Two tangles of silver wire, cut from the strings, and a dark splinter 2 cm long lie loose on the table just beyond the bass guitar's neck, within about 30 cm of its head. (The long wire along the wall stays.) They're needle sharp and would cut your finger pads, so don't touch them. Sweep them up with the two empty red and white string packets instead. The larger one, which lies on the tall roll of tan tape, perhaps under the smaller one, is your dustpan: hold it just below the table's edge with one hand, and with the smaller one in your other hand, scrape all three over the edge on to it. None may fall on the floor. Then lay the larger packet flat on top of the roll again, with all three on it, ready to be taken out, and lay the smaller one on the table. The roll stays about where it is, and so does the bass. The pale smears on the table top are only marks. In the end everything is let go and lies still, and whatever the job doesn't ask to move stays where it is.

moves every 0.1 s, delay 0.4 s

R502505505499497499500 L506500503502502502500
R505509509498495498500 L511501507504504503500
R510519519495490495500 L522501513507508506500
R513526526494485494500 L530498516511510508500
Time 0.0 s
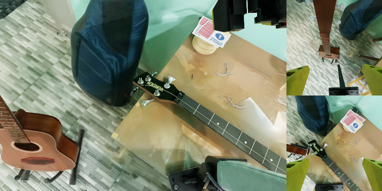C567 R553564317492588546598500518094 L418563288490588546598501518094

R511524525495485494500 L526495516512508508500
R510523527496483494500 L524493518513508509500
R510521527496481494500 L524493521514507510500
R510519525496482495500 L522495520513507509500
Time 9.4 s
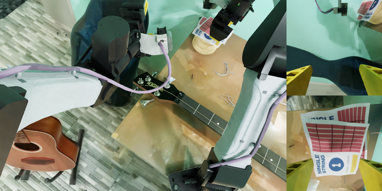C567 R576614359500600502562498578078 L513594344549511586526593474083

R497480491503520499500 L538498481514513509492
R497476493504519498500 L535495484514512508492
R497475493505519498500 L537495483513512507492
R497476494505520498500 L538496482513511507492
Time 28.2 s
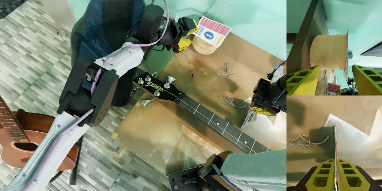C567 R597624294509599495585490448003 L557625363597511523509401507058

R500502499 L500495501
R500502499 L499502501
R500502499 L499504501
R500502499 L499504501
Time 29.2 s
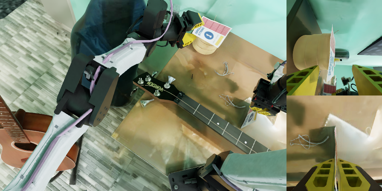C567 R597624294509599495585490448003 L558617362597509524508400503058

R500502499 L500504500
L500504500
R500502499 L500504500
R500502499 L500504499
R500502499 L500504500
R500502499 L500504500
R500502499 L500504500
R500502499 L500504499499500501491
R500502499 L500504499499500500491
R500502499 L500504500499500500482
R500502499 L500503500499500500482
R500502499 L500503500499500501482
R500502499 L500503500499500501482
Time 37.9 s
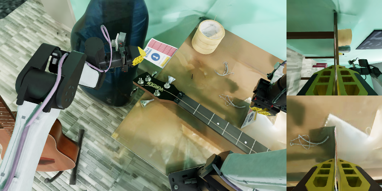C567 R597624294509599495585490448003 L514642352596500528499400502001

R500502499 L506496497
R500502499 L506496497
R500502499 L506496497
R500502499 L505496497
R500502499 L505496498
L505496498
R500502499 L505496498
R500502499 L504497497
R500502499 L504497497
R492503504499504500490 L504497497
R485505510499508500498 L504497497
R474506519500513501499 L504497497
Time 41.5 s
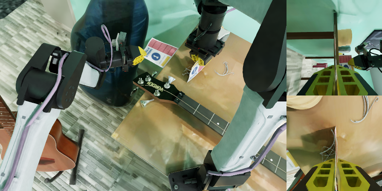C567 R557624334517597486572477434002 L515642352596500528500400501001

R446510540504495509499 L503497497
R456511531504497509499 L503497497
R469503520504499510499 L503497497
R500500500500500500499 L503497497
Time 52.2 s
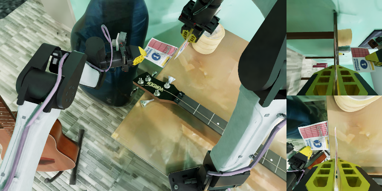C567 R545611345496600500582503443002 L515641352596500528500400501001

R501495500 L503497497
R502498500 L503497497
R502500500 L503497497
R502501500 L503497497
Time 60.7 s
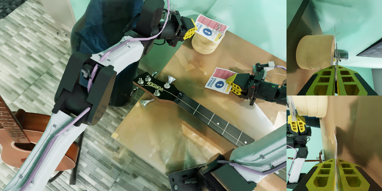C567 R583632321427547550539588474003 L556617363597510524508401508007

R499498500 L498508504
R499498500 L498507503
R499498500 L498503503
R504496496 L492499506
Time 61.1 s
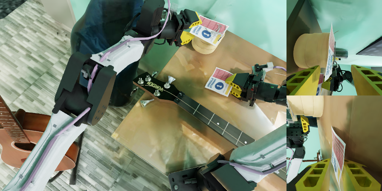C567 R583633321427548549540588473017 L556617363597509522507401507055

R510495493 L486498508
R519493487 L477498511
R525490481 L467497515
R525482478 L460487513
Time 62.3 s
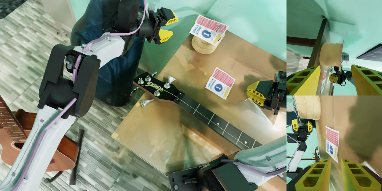C567 R599628312430552550544586474018 L539620370596511526508401511055

R499472497503501504500 L499470495503502499500
R500472497503501503500 L500469495503502499500
R500472497503502503500 L500469496503502499500
R499474498502502503500 L500468496503502499500
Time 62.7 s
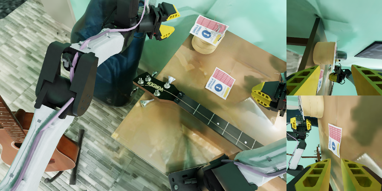C567 R600626310429551549544586475018 L539618369596510525508401510055

R498475499502502503500 L500469497503502499500
R497476500503502503500 L500476497503501499500
R497477500503502503500 L500488498
R497477501503502503500
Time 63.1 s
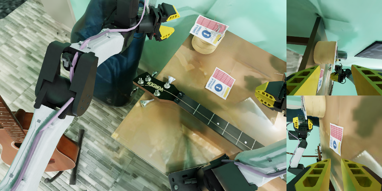C567 R601624309429551549545586475018 L539617369596511524508401511055

R497478501503502503500 L500510501
R497479501503502503500 L500511501
R498483502503502502500 L500510501
R499489503502502502500 L500510501
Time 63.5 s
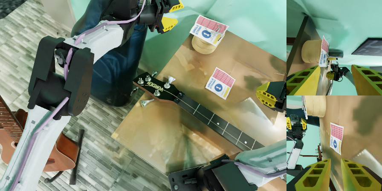C567 R601623309429550549544586475018 L539607368597508523507400506055

R499495503 L500509501
R499499502 L500509501
L500509501
L500509501
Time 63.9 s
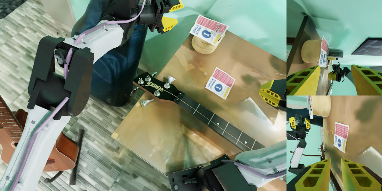C567 R601618309428549550543587477018 L539608368597508523507400506055

L500508501
L500508501
L500505500
hold
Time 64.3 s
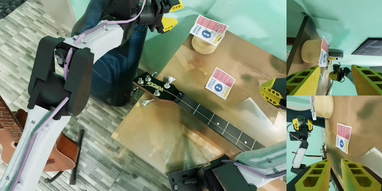C567 R601617309428548551542588477018 L539608368597508523507400506055

L500498500
L500498501
L500498501
L500497500
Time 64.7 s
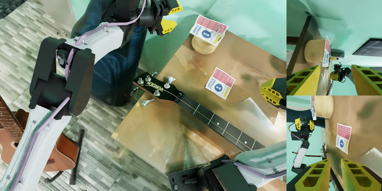C567 R601617309428547551542588477018 L539610368597509523507401508055

L500498500
L500498500
L500498501
L500498501
L500498500
L500498500
L500498500
L500498500
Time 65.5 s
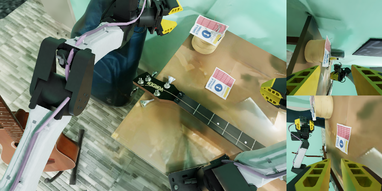C567 R601617309429548551542588477018 L539610368597509523507401508055

hold
hold
hold
hold
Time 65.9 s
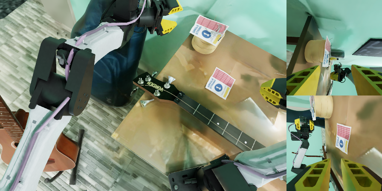C567 R601617309429548551542588477018 L539610368597509523507401508055

hold
hold
hold
hold
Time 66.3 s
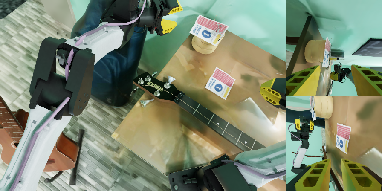C567 R601617309429548551542588477018 L539610368597509523507401508055

done
